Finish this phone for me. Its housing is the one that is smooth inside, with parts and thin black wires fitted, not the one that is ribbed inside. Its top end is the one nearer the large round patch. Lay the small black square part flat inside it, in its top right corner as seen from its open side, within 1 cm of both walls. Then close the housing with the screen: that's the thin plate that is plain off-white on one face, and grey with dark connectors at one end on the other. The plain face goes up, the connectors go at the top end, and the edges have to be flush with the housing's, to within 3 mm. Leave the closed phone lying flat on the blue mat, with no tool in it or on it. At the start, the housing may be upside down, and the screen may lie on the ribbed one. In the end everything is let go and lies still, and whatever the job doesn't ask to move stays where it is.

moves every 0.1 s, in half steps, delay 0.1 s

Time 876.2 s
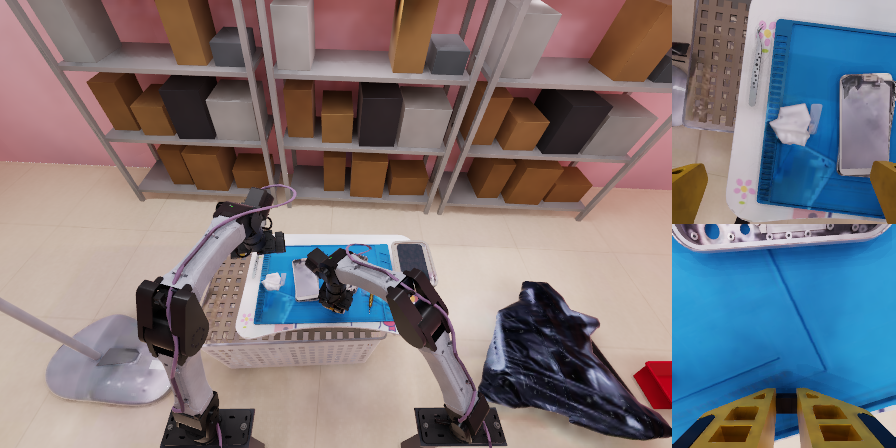C549 R505720353500600498593499462011 L450680379494595532598500518094

R504408554513496529500
R504412575519496540500
R502430567518496533500
R496448564519494535500
R491466555518492533500
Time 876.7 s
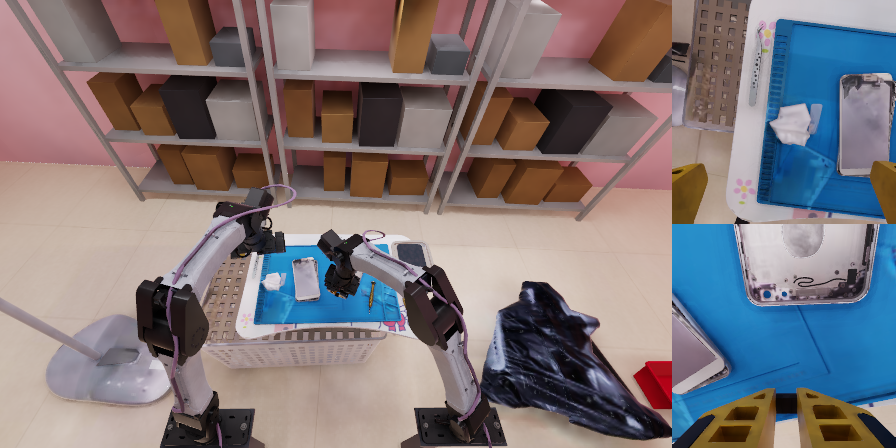C549 R507710362486599503591514462011 L450680379494595532598500518094

R491474546516492530500
R490478544517494527500
R492476543518494524500
R491478539519496522500
R490474533517496518500
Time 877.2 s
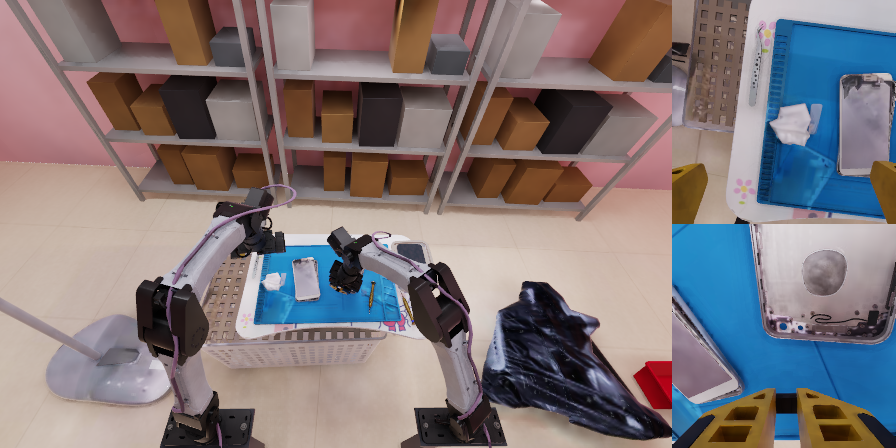C549 R507713367475597506590525464011 L450680379494595532598500518094

R490472528515496515500
R491472525514496513500
R494478522513498511500
R499486519512498509500
R499480519511498508500
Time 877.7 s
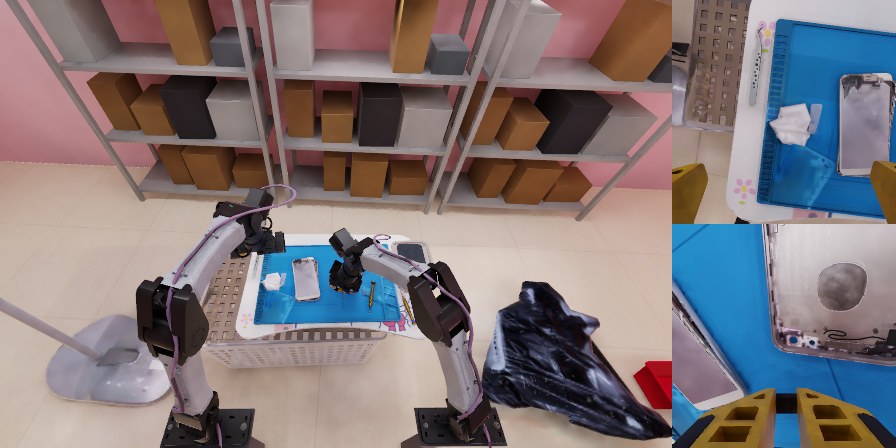C549 R506715368471595508589530466011 L450680379494595532598500518094

R498476522511498508500
R498472522511500508500
R498472522509500509500
R499474519508500507500
R501474518508500507500
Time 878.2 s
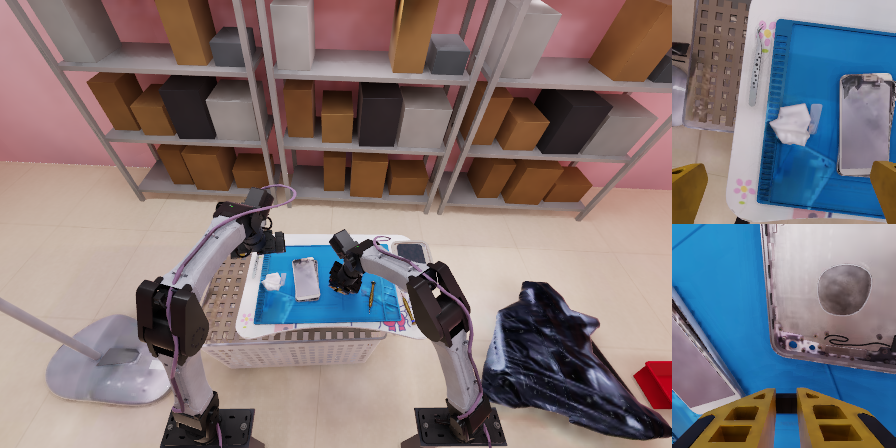C549 R506716369470595509589531467011 L450680379494595532598500518094

R501474518508500507500
R501474518508500507500
R501474515508500507500
R501474515507500505500
R501474515507500505500
R500472516507500505500
R500472516507500505500
R500472516507500505500
R500472516508500507500
R500472516508500507500
R500474516507500505500
R499472514507498505500
R499472514507498505500
R499474514507498505500
R499472514507500505500
R499474514507500505500
